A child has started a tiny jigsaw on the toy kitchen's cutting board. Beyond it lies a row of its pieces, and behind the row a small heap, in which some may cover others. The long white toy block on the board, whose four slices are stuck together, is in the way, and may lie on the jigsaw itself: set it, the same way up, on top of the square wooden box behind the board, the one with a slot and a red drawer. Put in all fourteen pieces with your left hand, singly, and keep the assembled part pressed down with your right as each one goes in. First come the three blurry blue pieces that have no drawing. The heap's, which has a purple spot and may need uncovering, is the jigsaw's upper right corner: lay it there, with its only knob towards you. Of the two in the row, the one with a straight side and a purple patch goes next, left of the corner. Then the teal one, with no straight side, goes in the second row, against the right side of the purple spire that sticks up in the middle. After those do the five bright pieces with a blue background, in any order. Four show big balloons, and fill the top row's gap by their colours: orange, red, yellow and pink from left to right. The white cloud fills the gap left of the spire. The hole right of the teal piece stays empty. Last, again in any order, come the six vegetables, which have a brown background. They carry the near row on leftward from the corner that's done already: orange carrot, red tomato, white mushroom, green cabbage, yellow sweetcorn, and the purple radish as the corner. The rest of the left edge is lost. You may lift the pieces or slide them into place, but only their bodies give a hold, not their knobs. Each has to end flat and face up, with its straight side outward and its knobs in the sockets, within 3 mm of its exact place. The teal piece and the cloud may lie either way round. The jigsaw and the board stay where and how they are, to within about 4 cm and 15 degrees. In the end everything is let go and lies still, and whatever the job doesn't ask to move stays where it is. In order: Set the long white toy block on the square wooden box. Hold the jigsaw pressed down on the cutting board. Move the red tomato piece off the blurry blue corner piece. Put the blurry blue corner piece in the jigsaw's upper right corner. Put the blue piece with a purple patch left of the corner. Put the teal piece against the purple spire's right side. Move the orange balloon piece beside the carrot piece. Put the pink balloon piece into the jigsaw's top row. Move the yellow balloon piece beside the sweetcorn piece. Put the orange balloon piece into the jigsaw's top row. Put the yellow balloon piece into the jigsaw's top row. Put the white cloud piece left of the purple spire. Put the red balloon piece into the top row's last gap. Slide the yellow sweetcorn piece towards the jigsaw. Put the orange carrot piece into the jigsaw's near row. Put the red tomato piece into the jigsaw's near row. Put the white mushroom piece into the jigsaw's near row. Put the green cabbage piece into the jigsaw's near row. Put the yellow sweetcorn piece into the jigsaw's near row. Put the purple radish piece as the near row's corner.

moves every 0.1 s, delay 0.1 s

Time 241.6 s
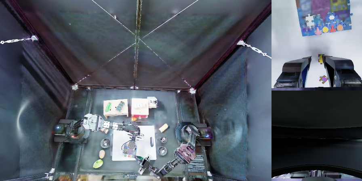C564 R502810257426539555441501420000 L509808288503598482597492477021

R502504501 L496503503
R502504501 L496503503
R503505501 L497502503
R503504502 L499500503
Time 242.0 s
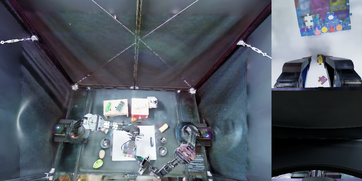C564 R502810257426539555441501420000 L508809288503598482597493477021

R502504501 L499500502
R502504501
R503504502
R503504502
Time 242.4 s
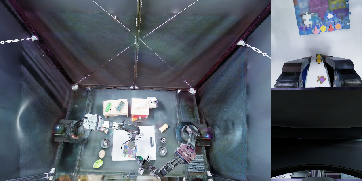C564 R502810257426539555441501420000 L508809289502598482597494477021

R502504501
R502504501
R503504502 L501498499
R503504502
R502504501
R502504501 L498501499500500502500
R502504501 L497503499
R503504502 L497504500
R503504502 L498506500500500502500
R502504501 L497508500
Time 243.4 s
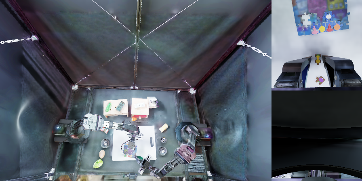C564 R502810257426539555441501420000 L507810289501598482597495477021

R502504501 L496512500500500503500
R503504502 L497510500
R503504502 L497507500
R502504501 L498506500
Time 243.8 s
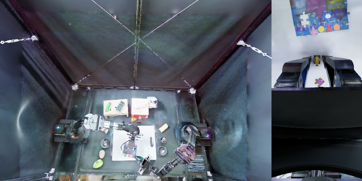C564 R502810257426539555441501420000 L506811289500598482597496477021

R502504501 L498506500
R503504502 L498506500
R503504502 L498506500
R502504501 L498506500
R502504501 L498506500
R503504502 L498506500500500502487
R503504502 L498506500500500502487
R502504501 L497506500501500502493
